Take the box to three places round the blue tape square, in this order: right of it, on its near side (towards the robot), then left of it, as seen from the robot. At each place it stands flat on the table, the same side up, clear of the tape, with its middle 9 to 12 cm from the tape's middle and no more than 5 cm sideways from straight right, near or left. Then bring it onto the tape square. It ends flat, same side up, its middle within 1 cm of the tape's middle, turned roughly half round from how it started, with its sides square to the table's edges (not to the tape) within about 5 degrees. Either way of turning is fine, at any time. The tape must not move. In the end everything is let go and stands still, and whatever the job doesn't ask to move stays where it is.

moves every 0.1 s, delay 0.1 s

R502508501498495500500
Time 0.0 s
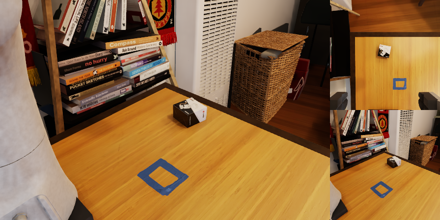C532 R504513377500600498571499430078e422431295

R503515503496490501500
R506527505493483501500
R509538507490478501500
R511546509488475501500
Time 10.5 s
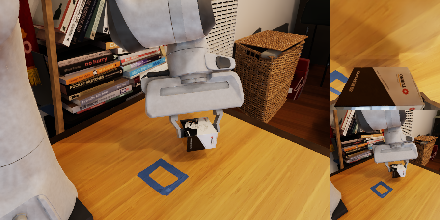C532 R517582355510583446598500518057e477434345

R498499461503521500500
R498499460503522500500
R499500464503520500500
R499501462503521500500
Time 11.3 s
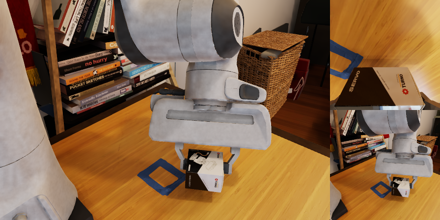C532 R518583329490583446598500481057e480433336

R499506480503514500500
R500507484503512500500
R500507490502509500500
R501510494502507500500
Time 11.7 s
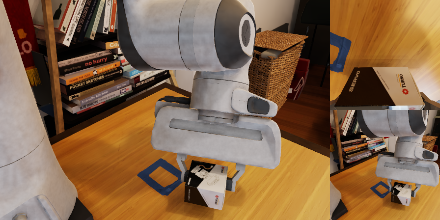C532 R518583323485584448596500472057e481433334

R501513497502505500500
R501516498502505500500
R501518497501505500500
R501519496501505501500
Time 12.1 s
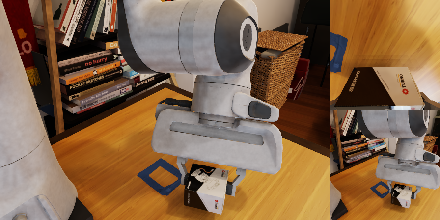C532 R517584323484585449595499470057e482433334

R503518496501504501500
R504515496501504500500
R506512497500504500500
R507510498500503500500
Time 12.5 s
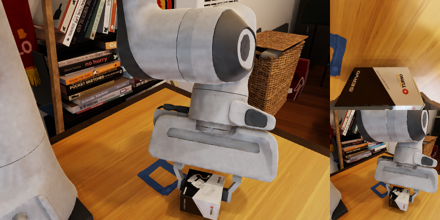C532 R516586322483585450595500468057e484435335

R508508499
R508508499
R508508499
R508508499
R505507499
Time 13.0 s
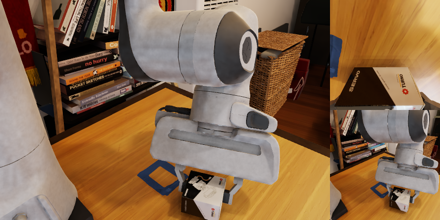C532 R517587322483585450595500467057e485435335

R503505501
R500503502
R499500503
R499498503
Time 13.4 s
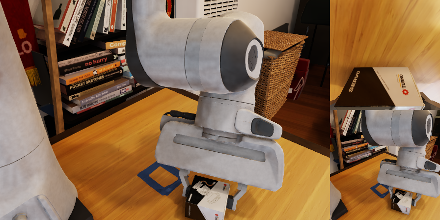C532 R518589321482585450594500466057e488437336

R499498503
R499498502
R499498502
R499498502
R499498502
R499498502
R499498502
R499498502500500500514
R499498502500500500509
R499498502500500500506
R500498499
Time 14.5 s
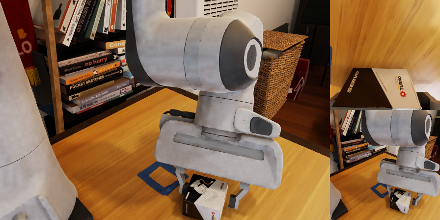C532 R518589322482585450594500466067e488437336

R500498497
R500498497
R500498497
R500498497
R500498497500500500513
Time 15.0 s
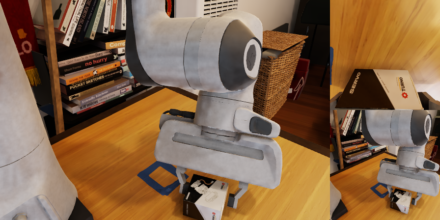C532 R518589322481585450594500466065e488437336

R500498498500500500513
R500498499500499500510
R500498500
R500498500
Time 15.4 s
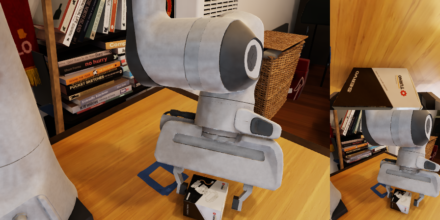C532 R518589322482585450594500465076e488437336

R500498500
hold
hold
hold
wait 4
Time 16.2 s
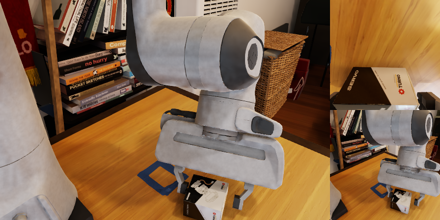C532 R518589322482585450594500466076e487437336

hold
hold
hold
hold
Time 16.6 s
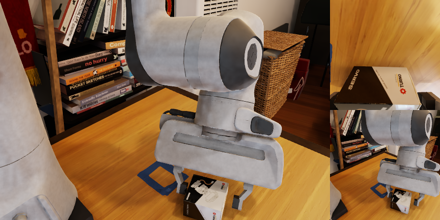C532 R518589322482585450594501466076e487437336

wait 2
R500500500500501499495
R500500500500501499495
R500500500500501499494
R500501501500501499494
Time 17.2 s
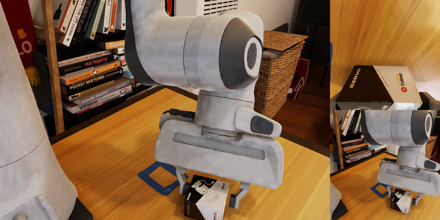C532 R518588321482585450594500466067e487437336

R500501501500501499494
R500501501500501500494
R500501501500501500494
R500501501500500500495
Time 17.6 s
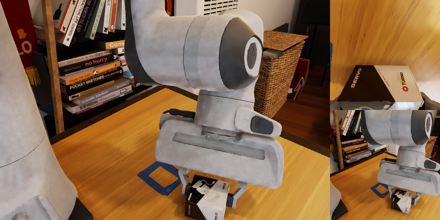C532 R518588321482585450594500466057e487436336

R500501501500500500494
R500501501500500500507
hold
R497491501500502500500
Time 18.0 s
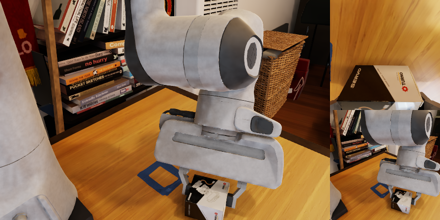C532 R518588322482585450594500466057e486436335

R494481500500504500500
R484478499500511500500
R474477498500518500500
R466482498501523500500
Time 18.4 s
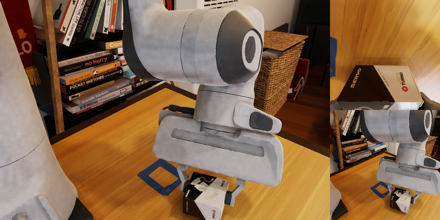C532 R515585321479584451591499459057e483434333

R462487497501525501500
R461492496501527501500
R462495495501527501500
R463496495501528501500
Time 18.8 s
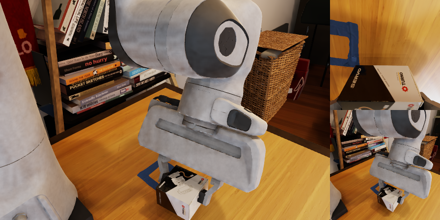C532 R504582320468584457579499438057e478431330

R464497495501528501500
R465497496502527500500
R467498496502525500500
R477498497502519499500
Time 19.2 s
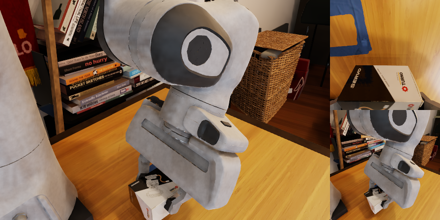C532 R494582318457584466561499420057e475430327

R481502498502517499500
R485505500503515499500
R486507500503514499500
R491506499502510499500
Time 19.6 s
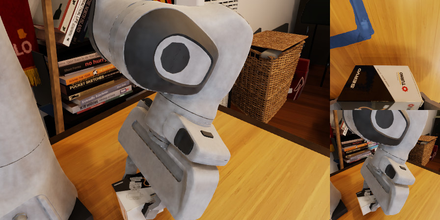C532 R488583318453584473549499413057e474429326

R495508498502507499500
R498510499501505499500
R499512499501505500500
R498514498501505501500
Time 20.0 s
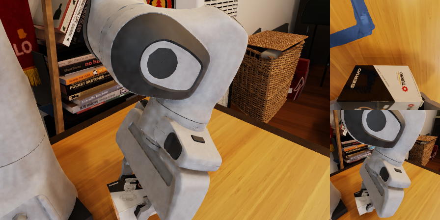C532 R487584318454585475546499411057e475429326

R498516497501504501500
R499516497501503501500
R500513497
R501510498
